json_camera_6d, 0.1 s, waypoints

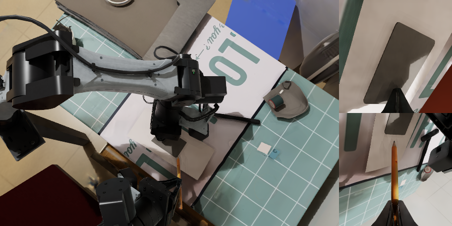R 13 151 710, 55 -36 75, 10 -87 -49, 7. L -20 57 808, -17 60 78, -7 78 -62, 0. Camera 822, 0 -16 -99
{"right": {"position": [0.013, 0.151, 0.710], "rotation": [-0.830, -0.343, 0.440, 0.098, -0.866, -0.490], "gripper": 0.007}, "left": {"position": [-0.020, 0.057, 0.808], "rotation": [0.982, 0.160, 0.097, -0.066, 0.780, -0.622], "gripper": 0.000}}

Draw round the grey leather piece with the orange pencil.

{"right": {"position": [0.011, 0.156, 0.713], "rotation": [-0.777, -0.392, 0.492, 0.133, -0.867, -0.481], "gripper": 0.000}, "left": {"position": [-0.022, 0.056, 0.819], "rotation": [0.982, 0.158, 0.100, -0.069, 0.803, -0.592], "gripper": 0.000}}
